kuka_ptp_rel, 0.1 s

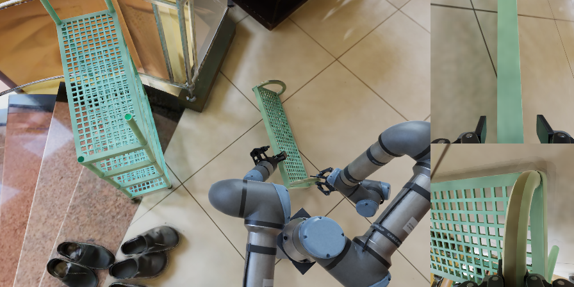R joints -172 -166 -118 -15 142 35, 120 -542 141, 74 40 -55, -61 74 -28, 17. L joints -139 -175 -83 32 64 -43, 308 -493 161, 9 -76 -64, -32 -63 70, 56. Camera 158 38 1580, 26 -22 -94, -65 -76 0

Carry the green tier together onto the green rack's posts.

R: GRIP(0.0)
L: PTP_REL {A1 -0.04, A2 -0.06, A3 0.17, A4 -0.09, A5 0.03, A6 -0.03}
L: GRIP(56.6)
